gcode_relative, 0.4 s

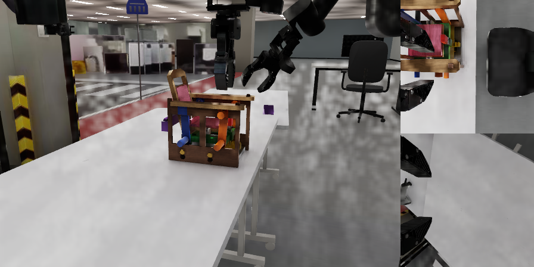R 356 -513 138, 56 -20 -80, 74 56 38, 70. L 348 32 214, 0 1 -100, 3 100 1, 50. Camera 174 842 318, 27 -92 -27, -96 -28 0

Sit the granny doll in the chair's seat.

T1 G91 G1 X-11.7 Y-40.6 Z-17.5 A-4.7 B2.6 C-5.9 S70.0
